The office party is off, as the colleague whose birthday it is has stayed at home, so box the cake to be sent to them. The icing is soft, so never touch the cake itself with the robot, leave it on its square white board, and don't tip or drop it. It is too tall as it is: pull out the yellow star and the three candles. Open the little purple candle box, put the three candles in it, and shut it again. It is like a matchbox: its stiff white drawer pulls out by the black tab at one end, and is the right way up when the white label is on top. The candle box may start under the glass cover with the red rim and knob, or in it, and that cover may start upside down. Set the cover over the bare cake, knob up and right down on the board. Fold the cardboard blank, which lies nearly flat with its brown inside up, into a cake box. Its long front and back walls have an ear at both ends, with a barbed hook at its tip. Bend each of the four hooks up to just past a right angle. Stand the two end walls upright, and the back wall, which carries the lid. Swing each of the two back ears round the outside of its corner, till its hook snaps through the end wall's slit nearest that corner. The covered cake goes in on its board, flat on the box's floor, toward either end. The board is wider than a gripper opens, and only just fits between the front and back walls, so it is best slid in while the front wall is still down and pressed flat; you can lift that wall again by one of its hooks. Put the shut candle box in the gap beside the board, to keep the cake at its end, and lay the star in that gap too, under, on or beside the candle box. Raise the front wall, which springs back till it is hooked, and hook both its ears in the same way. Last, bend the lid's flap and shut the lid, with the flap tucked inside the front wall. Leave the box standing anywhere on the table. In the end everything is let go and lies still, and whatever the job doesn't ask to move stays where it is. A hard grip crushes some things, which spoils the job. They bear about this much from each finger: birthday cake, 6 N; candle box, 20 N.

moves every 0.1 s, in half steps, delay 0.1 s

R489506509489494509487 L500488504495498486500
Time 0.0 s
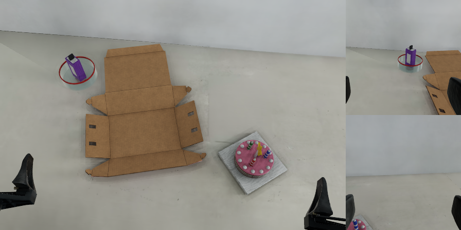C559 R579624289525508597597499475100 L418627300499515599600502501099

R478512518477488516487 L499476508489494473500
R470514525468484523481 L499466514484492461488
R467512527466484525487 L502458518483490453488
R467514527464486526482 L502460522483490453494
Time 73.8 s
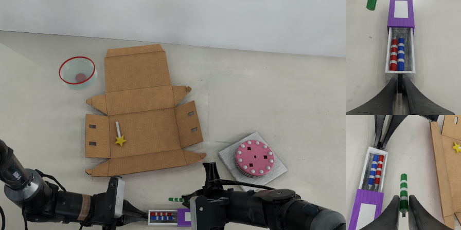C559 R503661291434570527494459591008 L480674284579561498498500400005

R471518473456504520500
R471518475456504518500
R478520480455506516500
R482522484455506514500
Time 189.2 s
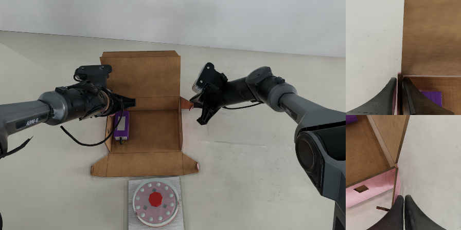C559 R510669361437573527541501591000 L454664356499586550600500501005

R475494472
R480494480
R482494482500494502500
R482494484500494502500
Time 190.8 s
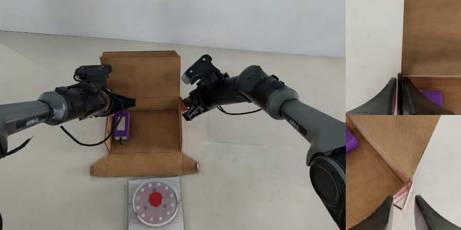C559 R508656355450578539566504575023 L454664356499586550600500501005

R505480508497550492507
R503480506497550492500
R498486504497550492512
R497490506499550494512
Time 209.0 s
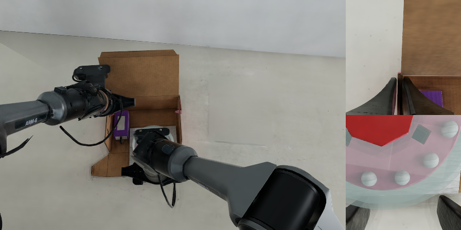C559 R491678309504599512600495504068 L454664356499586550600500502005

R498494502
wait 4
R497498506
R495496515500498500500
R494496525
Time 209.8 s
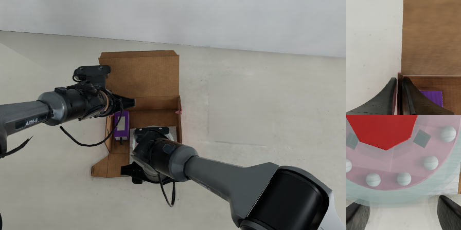C559 R490677309503599513600496504068 L454665356499587550600500502005

R495498535
R500504542
R504508546
R506510544
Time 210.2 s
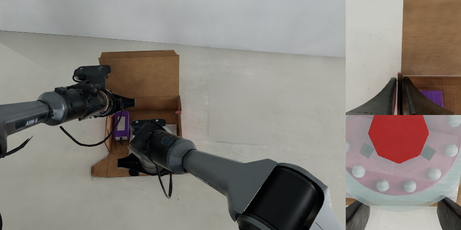C559 R488675315501599515600498505068 L454665356499586550600500502005

R508512537496502496500
R508512537496504496500
R510512539496504496500
R513514533496504496500
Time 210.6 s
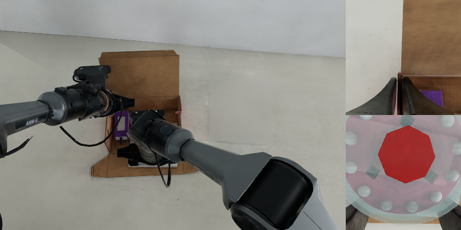C559 R487675320502599514600498505069 L454665356499586550600500502005

R513512529
R510514525
R510514523
R510514525
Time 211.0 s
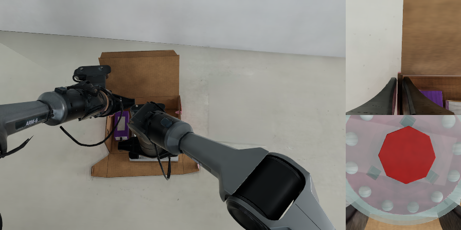C559 R487675324502599514600497505069 L454665356499586550600500502005

R510514519
R510514519
R510514521
R510514519
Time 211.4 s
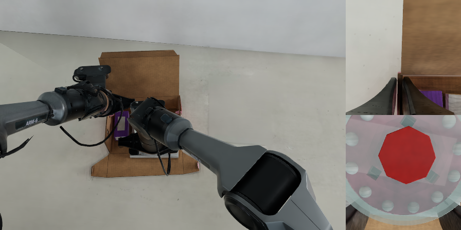C559 R487675327502599514600497505069 L454665356499586550600500502005

R512514515
R511514509
R511514507
R511514507
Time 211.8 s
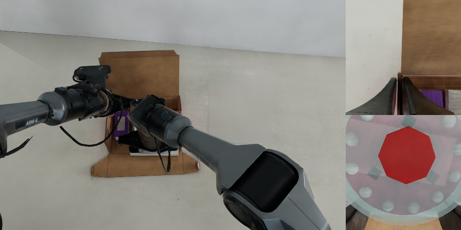C559 R487675328502599514600497505069 L454665356499586550600500502005

R511514507
R511514505
R508514503
R508512501
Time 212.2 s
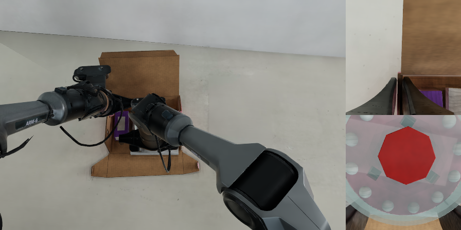C559 R487675328502599513600497504069 L454665356499586550600500502005

R508512501
R506510499
R506510499
R505502493500498498500
R507496487
R510496475
R511498465
R513498452
R511498445
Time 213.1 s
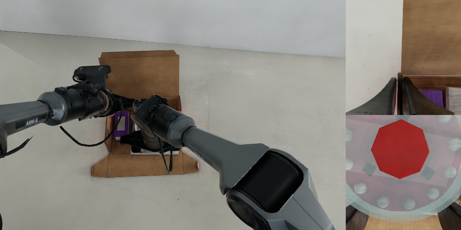C559 R489675327501599514600498504069 L454665356499586550600500502005

R503504453
R498510464
R493514475
R493520475
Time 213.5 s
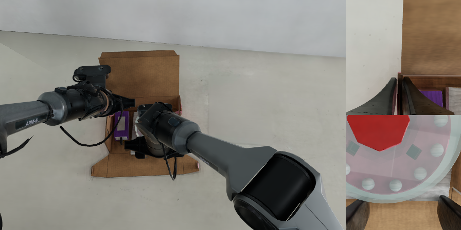C559 R491675324502599514600497503069 L454665356499586550600500502005

R493518475498496498500
R493516475496496498500
R493516475496496496500
R494516477496496496500
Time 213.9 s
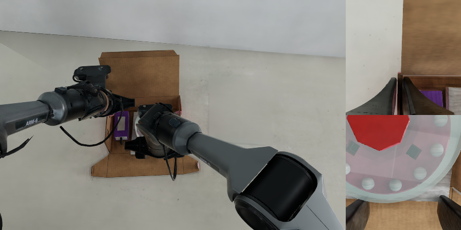C559 R491676324502599515600498503069 L454665356499586550600500502005

R494516482496496496500
R493516489496496496500
R491516493496496496500
R490516497496496498500
R490516503
R492516505
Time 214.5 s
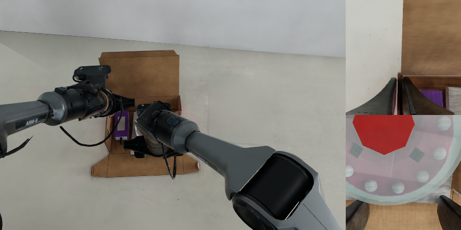C559 R491675325502599514600497504069 L454665356499586550600500502005

R494518501
R496518502
R497518506
R496518504
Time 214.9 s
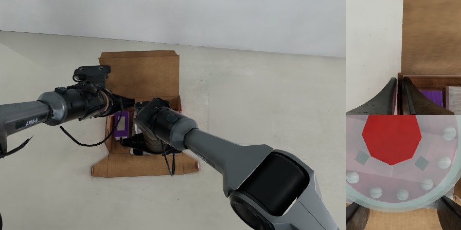C559 R490675327502599514600498506069 L454665356499586550600500502005

R498520504
R500518504
R500518504
R502520500
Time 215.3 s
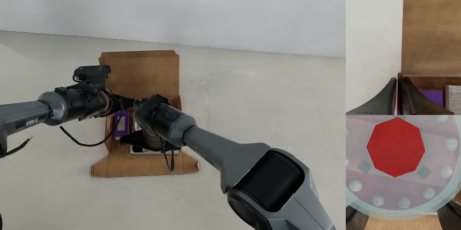C559 R489675328501599514600498506069 L454665356499586550600500502005

R502520498
R504520496
R504520498
R504520498
R504520498
R504520498
R504520496
R504508496
R504496496
R503488494
R503478494
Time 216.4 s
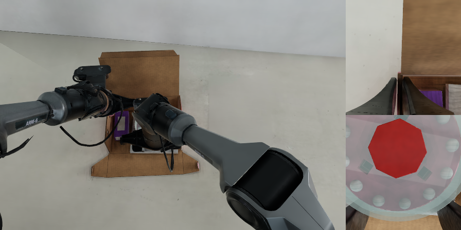C559 R489675329502599513600498506069 L454665356499586550600500502005

R502480480
R502482462
R499482450
R495482446
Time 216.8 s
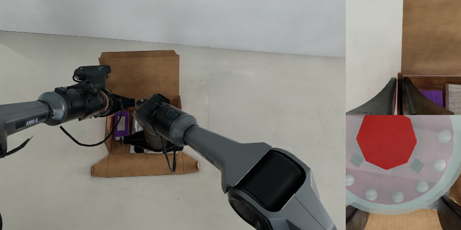C559 R491675326504599511600496504069 L454665356499586550600500502005

R490484455
R487484469
R484482481504496504500
R485480487504496504500
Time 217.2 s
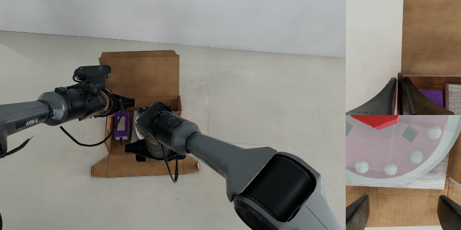C559 R492675321505599510600495504069 L454665356499586550600500502005

R485480489504496504500
R485490487504496504500
R485498487
R487504491
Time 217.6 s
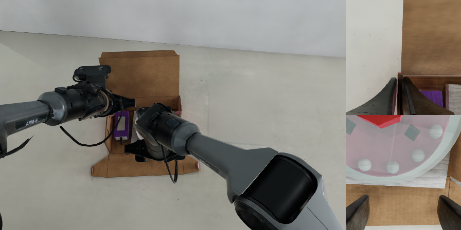C559 R492675321504599511600495504069 L454665356499586550600500502005

R491502493
R493504493
R493510493
R493514493
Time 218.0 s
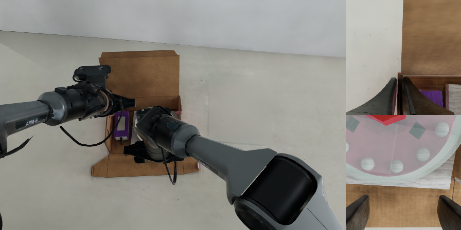C559 R491676321503599512600496505069 L454665356499586550600500502005

R493514493
R495512490
R495508490
R495506490
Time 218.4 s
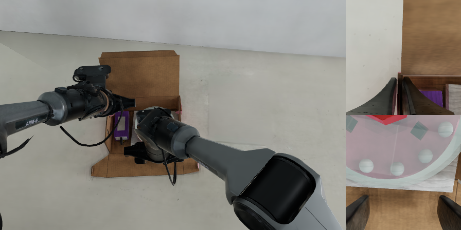C559 R491677321502599513600497505069 L454665356499586550600500502005

R495504490
R495504490
R495502492
R495502494
hold
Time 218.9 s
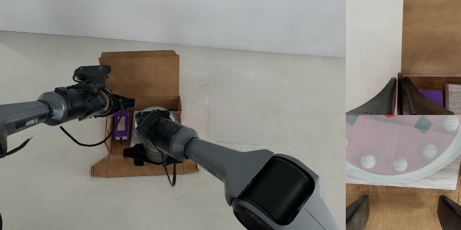C559 R490678320503599513600497505069 L454665356499586550600500502005

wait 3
R501500506
R501500514
R500500518
R496496522
